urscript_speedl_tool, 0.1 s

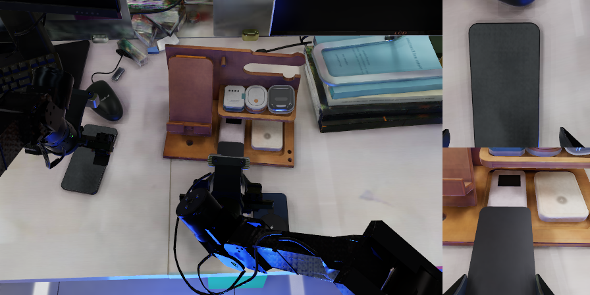R 19 804 383, 7 50 86, 100 -1 -7, 54. L -273 784 430, 4 97 26, 98 0 -18, 87. Camera 854, 1 87 49, 100 -1 0

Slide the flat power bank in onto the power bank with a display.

speedl(in_tool([0.004, 0.000, 0.018, 0.03, -0.03, -0.01]), a=5) # right
rq_move(156) # right
speedl(in_tool([0.000, 0.000, 0.000, 0.00, 0.00, 0.00]), a=5) # left
rq_move(0) # left
